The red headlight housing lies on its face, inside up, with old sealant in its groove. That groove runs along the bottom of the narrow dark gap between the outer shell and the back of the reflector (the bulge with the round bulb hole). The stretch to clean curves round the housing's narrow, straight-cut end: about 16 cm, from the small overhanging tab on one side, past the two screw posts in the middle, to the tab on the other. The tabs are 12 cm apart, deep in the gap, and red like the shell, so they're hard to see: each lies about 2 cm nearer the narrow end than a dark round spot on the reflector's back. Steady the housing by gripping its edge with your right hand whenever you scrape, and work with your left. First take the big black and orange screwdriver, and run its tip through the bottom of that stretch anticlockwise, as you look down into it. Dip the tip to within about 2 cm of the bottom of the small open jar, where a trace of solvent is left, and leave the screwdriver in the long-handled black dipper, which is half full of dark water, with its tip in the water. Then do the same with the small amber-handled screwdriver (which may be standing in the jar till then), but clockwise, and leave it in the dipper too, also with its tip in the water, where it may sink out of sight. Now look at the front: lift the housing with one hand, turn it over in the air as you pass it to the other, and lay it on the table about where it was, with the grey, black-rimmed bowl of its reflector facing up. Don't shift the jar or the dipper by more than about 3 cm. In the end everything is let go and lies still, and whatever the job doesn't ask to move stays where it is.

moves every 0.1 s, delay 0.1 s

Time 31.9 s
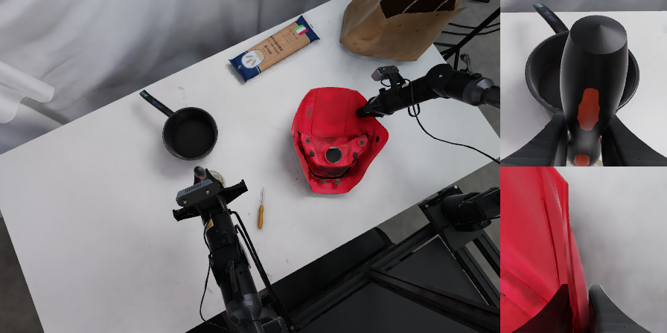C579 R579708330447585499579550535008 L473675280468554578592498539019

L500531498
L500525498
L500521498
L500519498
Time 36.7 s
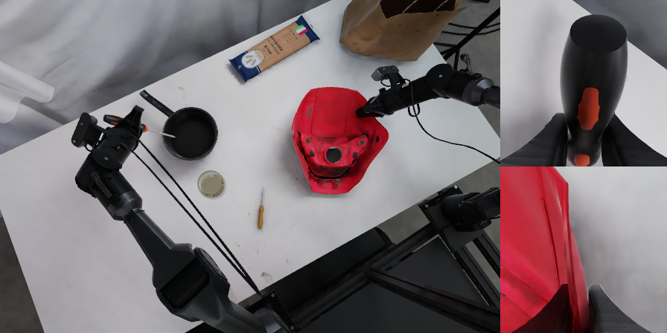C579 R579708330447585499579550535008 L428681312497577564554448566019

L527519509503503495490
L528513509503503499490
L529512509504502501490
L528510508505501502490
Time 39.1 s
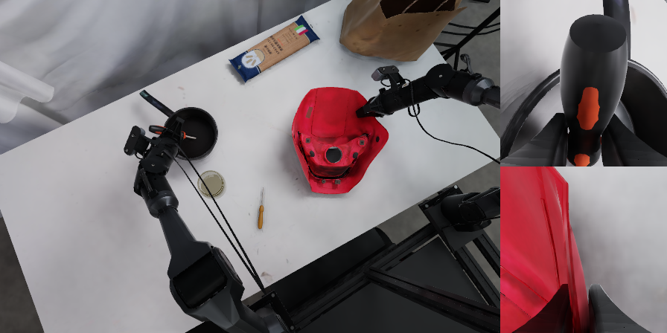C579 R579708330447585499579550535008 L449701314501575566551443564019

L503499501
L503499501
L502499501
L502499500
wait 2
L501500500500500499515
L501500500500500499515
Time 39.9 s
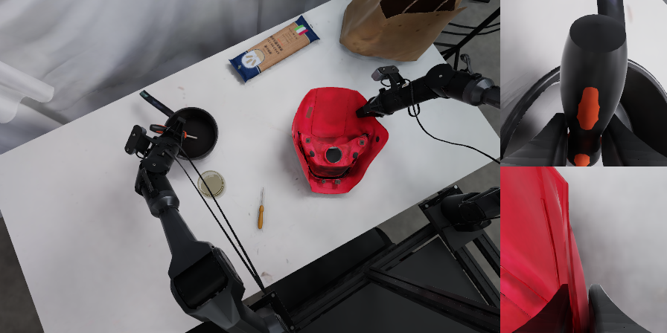C579 R579708330447585499579550535008 L449701315501575566552443564019

L501500500500500499512
hold
L497500499
L497499499
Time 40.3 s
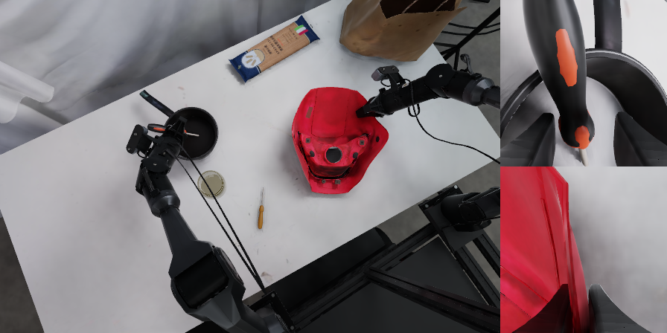C579 R579708330447585499579550535008 L450701315503575566552443563032

L497500499
L497500499
L496485491
L496469484
L497458479500499499500
L499454477
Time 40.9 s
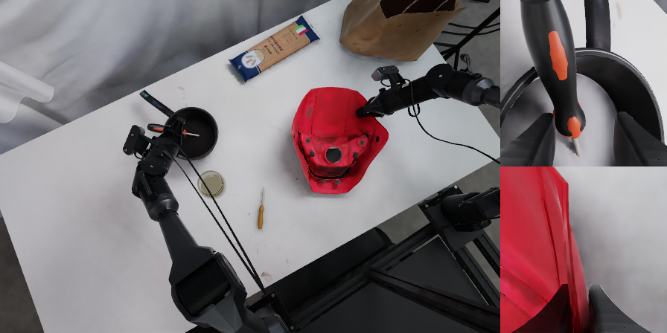C579 R579708330447585499579550535008 L450695313503574567552442563032

L507464478498496495500
L514473481498494492500
L522489483498490487500
L526500485498487484500
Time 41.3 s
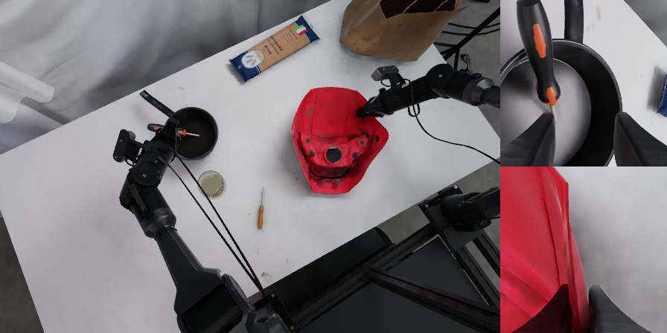C579 R579708330447585499579550535008 L453681305504574567542438566032

L528507486497485482500
L529507488498484481500
L527507488499483482500
L526506487499482482500
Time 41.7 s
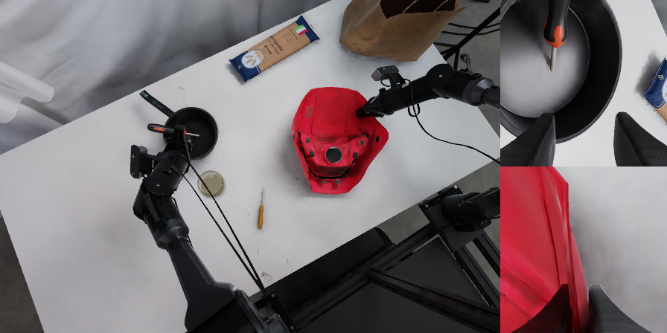C579 R579708330447585499579550535008 L462683301508575565520435573032

L525507486499482483500
L525508485498482483500
L524509484498482483500
L524510483497482483500
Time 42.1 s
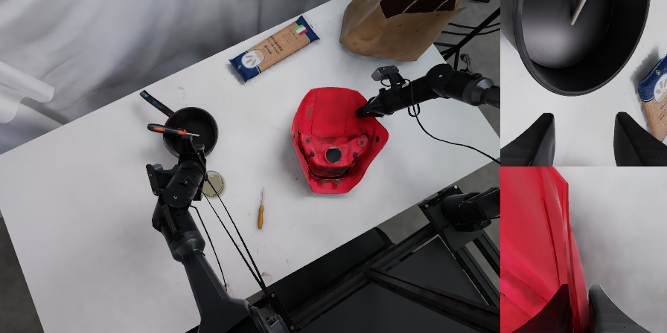C579 R579708330447585499579550535008 L471685295511575565492435576032

L524511481497482483500
L523511480497482483500
L523512479496482483500
L522512479496481483500
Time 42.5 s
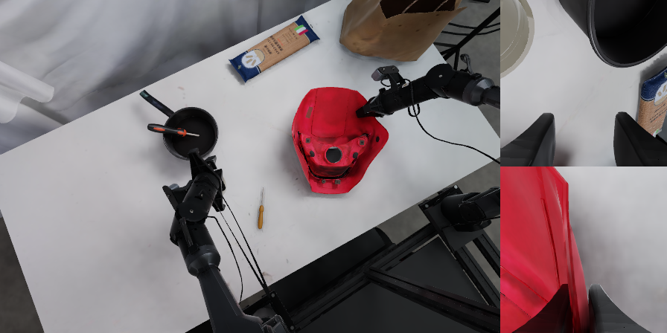C579 R579708330447585499579550535008 L481688287513576564462444574032

L521513477495481484500
L521514476495481484500
L520515475495481484500
L520516474495481484500
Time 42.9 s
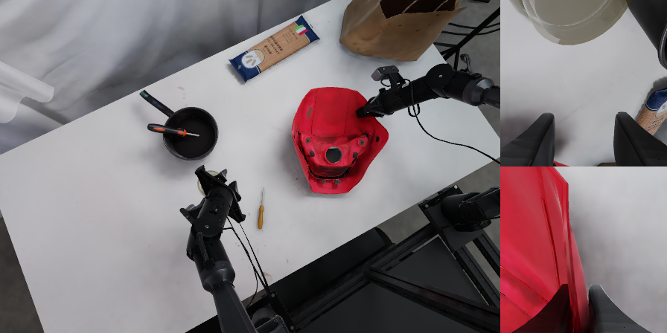C579 R579708330447585499579550535008 L489692279514577563438458566032

L519517473494481485500
L519517472494480485500
L518518471494480485500
L517519470493480485500
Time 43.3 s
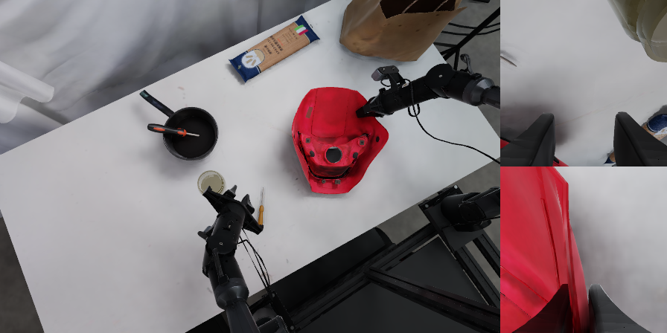C579 R579708330447585499579550535008 L495696271514578561421472554032

L517519469493480486500
L516520468493480486500
L515519468493481488500
L512517472494483489500
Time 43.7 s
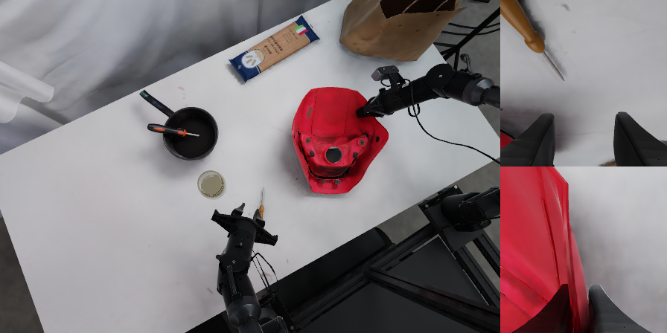C579 R579708330447585499579550535008 L502702259514580558407492535032

L509515476494486491500
L505510485496491495500
L504509488497493496500
L503509488497493497500
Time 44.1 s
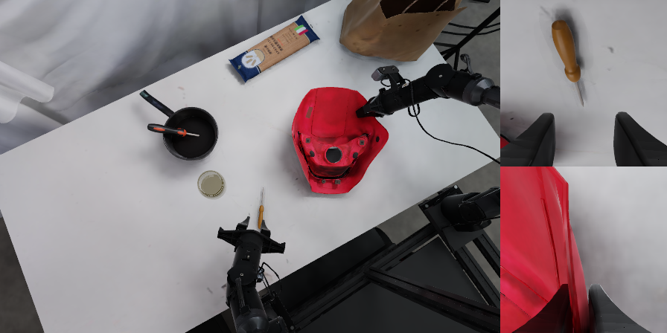C579 R579708330447585499579550535008 L504705253514582556403500524032

L504509488497493497500
L503508489497494497500
L503507490497495497500
L502507490497495497500
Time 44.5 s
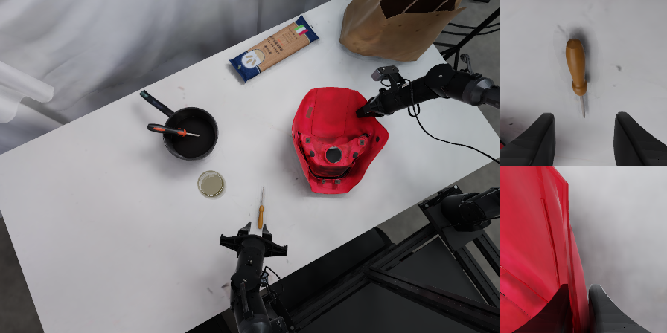C579 R579708330447585499579550535008 L505706250513582556402504517032

L502508490497495497500
L502508490497496498500
L501506493498497499500
L500504495
